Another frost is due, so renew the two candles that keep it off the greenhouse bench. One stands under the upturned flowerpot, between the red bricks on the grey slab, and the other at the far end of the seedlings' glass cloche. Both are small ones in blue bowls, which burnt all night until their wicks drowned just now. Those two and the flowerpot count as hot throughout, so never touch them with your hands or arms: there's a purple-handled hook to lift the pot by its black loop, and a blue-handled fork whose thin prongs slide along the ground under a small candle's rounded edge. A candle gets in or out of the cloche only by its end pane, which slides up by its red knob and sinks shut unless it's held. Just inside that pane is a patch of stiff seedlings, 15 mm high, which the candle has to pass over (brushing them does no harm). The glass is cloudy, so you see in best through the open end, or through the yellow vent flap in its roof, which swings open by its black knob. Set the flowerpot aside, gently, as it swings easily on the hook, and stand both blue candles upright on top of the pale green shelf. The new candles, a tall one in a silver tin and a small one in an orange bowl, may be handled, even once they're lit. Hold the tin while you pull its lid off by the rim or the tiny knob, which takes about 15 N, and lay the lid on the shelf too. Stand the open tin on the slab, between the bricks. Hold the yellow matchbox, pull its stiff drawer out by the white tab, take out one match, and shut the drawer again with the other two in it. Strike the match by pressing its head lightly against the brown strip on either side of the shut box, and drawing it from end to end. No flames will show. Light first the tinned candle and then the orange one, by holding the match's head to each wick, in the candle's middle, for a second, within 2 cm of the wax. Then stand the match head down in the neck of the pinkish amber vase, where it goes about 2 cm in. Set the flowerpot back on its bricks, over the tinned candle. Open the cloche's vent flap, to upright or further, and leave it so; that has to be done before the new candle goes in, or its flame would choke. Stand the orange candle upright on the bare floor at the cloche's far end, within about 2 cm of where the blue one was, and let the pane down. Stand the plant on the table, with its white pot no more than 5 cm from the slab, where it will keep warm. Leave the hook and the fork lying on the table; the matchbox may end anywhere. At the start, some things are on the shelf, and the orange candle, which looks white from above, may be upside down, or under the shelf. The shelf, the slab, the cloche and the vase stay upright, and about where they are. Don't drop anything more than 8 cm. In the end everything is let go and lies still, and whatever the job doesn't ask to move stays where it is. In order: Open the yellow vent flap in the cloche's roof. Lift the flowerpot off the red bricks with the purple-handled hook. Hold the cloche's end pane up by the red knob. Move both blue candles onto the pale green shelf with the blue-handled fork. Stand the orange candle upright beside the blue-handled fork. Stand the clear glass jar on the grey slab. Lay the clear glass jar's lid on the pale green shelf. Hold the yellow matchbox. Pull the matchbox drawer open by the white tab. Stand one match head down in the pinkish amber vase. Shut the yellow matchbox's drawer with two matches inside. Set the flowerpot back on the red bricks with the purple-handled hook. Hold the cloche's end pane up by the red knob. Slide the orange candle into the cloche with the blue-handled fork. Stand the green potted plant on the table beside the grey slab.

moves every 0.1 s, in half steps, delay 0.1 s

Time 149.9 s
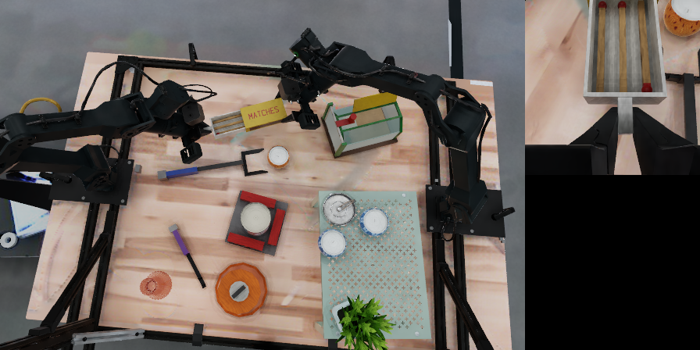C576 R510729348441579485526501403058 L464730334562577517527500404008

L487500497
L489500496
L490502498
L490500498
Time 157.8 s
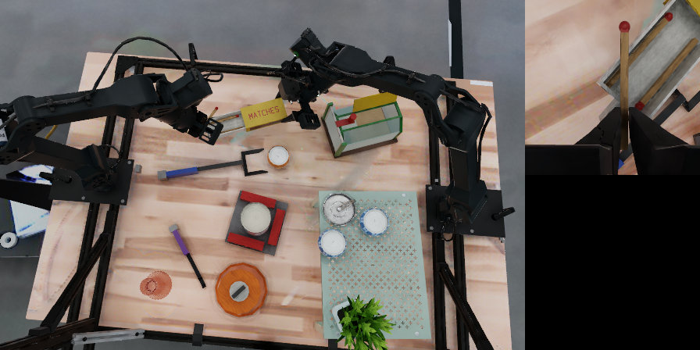C576 R510729348441579485526501403058 L461722334531594514585479452004

L486502496489464496497
L486500496488462495497
L486502496488462495497
L486502496489464496497
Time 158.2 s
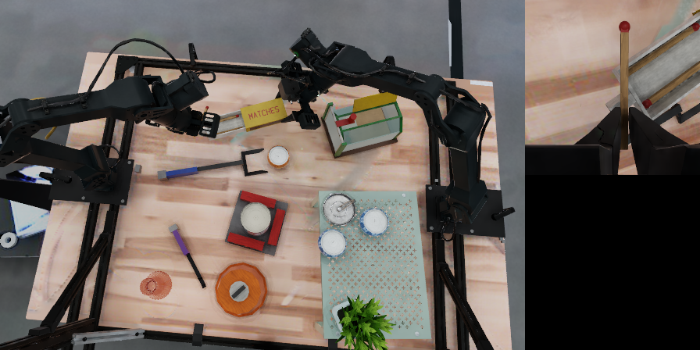C576 R510729348441579485526501403058 L459722333529594515593475474004

L486502496489464496497
L483500496487464497497
L483500496488464495497
L485500497489464496497
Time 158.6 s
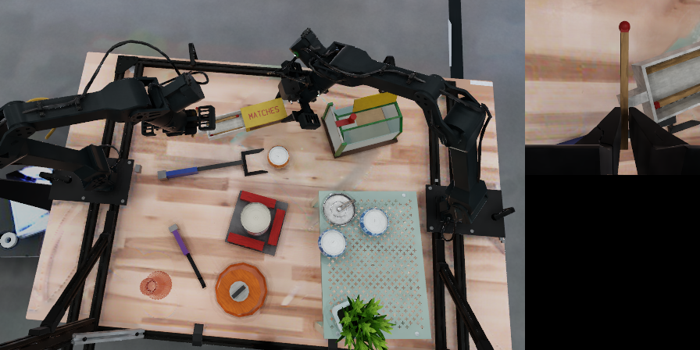C576 R510729348441579485526501403058 L455722332527595515596472503004

L486502496489464496497
L490514498492472496497
L496526498495482497497
L500522500497492500497
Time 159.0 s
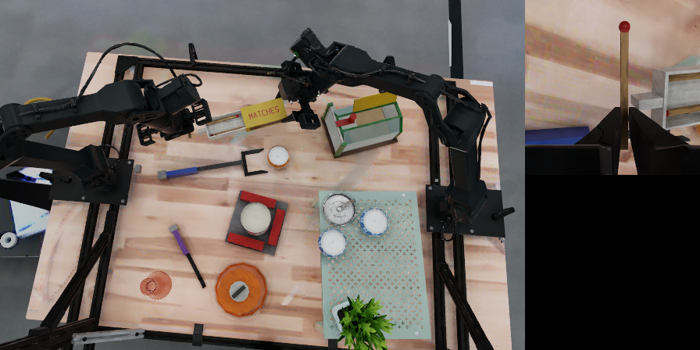C576 R510729348441579485526501403058 L453725332526595516593471524004

L500518500
L501516502
L503516500
L503512500
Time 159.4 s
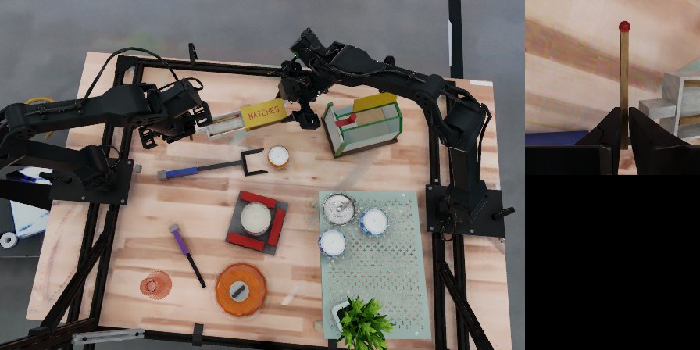C576 R510729348441579485526501403058 L454728332526595515592471525004

L502510499
L500512500
L500512500
L501510502
